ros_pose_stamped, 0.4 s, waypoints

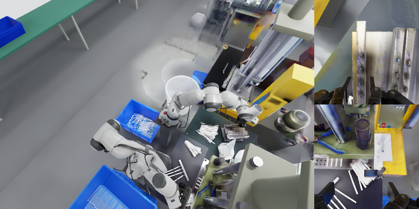R 348 -333 461, 48 0 -88, 2 -100 1, 88. L 604 542 161, -1 0 -100, 55 -84 0, 33. Camera 191 -369 1555, -26 43 -87, 86 51 0
right_pose: {position: {x: 0.3480, y: -0.3327, z: 0.4608}, orientation: {x: 0.969, y: 0.010, z: 0.249, w: 0.002}}
right_gripper: {position: 0.0883}
left_pose: {position: {x: 0.6036, y: 0.5417, z: 0.1611}, orientation: {x: 0.958, y: 0.287, z: -0.005, w: 0.001}}
left_gripper: {position: 0.0334}

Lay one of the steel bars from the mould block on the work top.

left_pose: {position: {x: 0.6080, y: 0.5447, z: 0.1275}, orientation: {x: 0.959, y: 0.282, z: -0.002, w: -0.003}}
left_gripper: {position: 0.0331}
